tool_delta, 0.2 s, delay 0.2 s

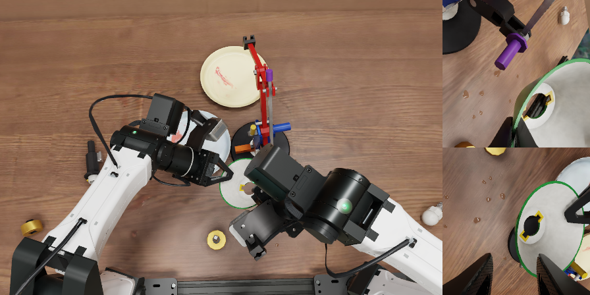R 74 681 129, -24 95 20, -64 -31 71, 34. L 1 748 196, 78 62 -9, 55 -74 -39, 3. Camera 917, -1 95 32, 100 1 0

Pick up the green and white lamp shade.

R504500524502495503501 L500500500500500500497
